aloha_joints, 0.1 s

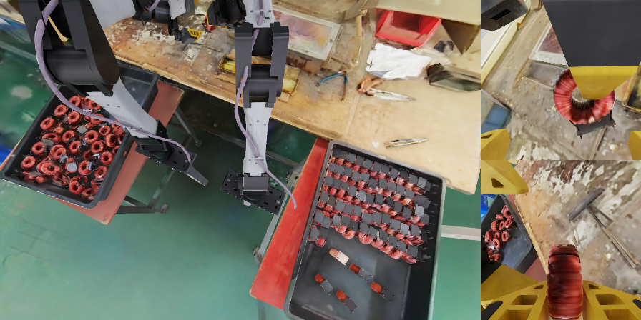R joints 24 130 123 -57 -46 -9, 425 156 175, -3 78 -62, 69 -43 -58, 18. L joints 25 94 66 -23 56 81, 411 209 184, 67 -60 -44, -73 -43 -52, 82. Camera -77 -168 654, 23 12 -96, 41 -91 -1
[0.428, 1.645, 1.154, -0.403, 0.973, 1.417, 0.88, 0.427, 2.266, 2.146, -1.002, -0.800, -0.155, 0.19]

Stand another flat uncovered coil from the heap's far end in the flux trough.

[0.555, 1.641, 1.217, -0.541, 0.913, 1.463, 0.88, 0.327, 2.197, 2.161, -1.129, -0.760, -0.427, 0.00]
